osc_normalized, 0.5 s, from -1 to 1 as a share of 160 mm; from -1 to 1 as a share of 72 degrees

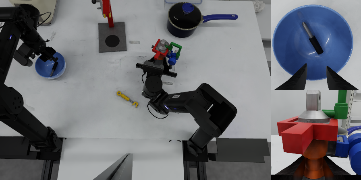R 368 -145 103, 96 -29 -1, -28 -96 4, 26. L 353 330 106, 3 5 -100, 62 78 6, 27. Camera -10 -33 769, 31 -1 -95, 1 -100 1

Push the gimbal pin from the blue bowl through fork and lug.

[-0.003, 0.000, -0.002, 0.001, 0.004, 0.000, 1.00, 0.038, 0.011, -0.255, 0.031, 0.048, 0.300, 0.40]
